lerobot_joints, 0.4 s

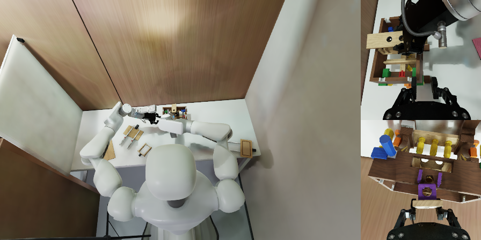R joints 101 4 -113 -72 -35 -13 69, 609 -11 181, 70 -16 -69, 4 98 -18, 34. L joints -97 35 113 -59 -64 -4 -61, 563 92 189, 9 -76 -65, -98 3 -17, 25. Camera -136 -29 1298, 52 -2 -85, -7 -100 -3
{"right_j1.pos": 100.9, "right_j2.pos": 3.6, "right_j3.pos": -113.1, "right_j4.pos": -71.7, "right_j5.pos": -34.8, "right_j6.pos": -12.9, "right_j7.pos": 69.2, "right_grip.pos": 48, "left_j1.pos": -96.7, "left_j2.pos": 34.6, "left_j3.pos": 112.7, "left_j4.pos": -58.9, "left_j5.pos": -64.1, "left_j6.pos": -4.0, "left_j7.pos": -61.4, "left_grip.pos": 36}

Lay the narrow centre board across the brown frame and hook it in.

{"right_j1.pos": 102.7, "right_j2.pos": 2.6, "right_j3.pos": -115.9, "right_j4.pos": -71.6, "right_j5.pos": -32.4, "right_j6.pos": -11.8, "right_j7.pos": 67.7, "right_grip.pos": 0, "left_j1.pos": -94.6, "left_j2.pos": 22.7, "left_j3.pos": 113.1, "left_j4.pos": -39.8, "left_j5.pos": -66.6, "left_j6.pos": 0.0, "left_j7.pos": -74.6, "left_grip.pos": 34}
